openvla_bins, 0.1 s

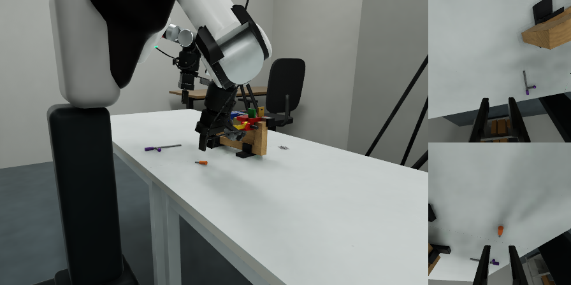R -24 9 1017, -12 93 34, -59 21 -78, 30. L -125 -178 1344, 7 97 24, 25 22 -94, 27. Camera 328, 0 -97 -25

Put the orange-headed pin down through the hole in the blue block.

128 129 128 128 129 128 153 127 128 128 126 127 128 134
